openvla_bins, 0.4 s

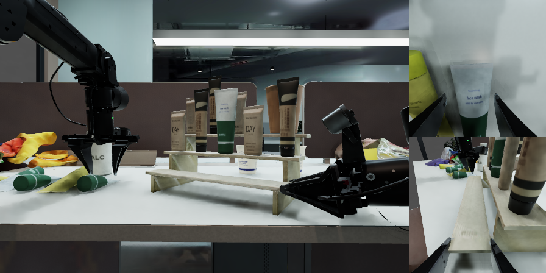R 135 76 354, -82 16 55, 56 1 83, 49. L -242 80 560, 0 99 13, 100 1 -2, 55. Camera 116, 0 -100 0

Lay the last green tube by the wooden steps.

128 128 128 128 128 128 121 153 99 113 156 144 126 161
